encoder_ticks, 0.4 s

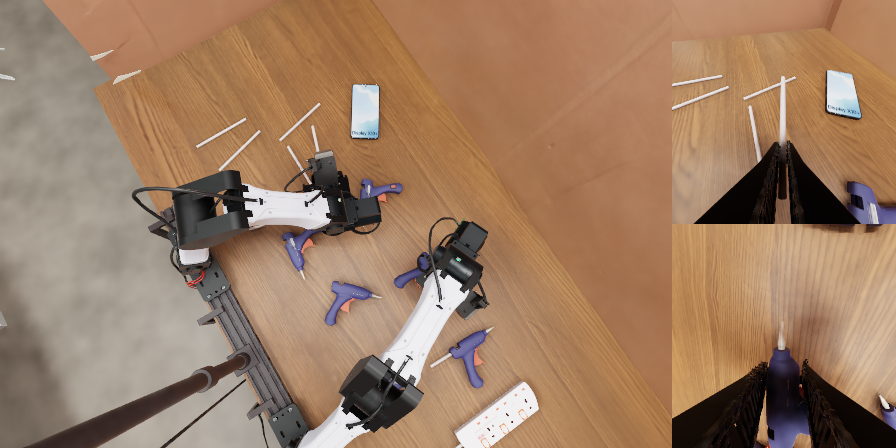R joints 22 139 125 -74 9 104, 467 -92 67, 15 -13 -98, -98 -17 -12, 31. L joints -20 110 65 -42 -57 -90, 364 273 85, 31 78 -55, 94 -33 6, 6. Camera 218 -18 999, 11 17 -98, 85 -52 1
2304,3628,3469,1208,2155,3227,31,1816,3296,2790,1571,1395,1025,6

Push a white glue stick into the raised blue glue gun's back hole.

2278,3351,3125,1464,2045,3092,0,1726,3064,2585,1729,1423,1310,0
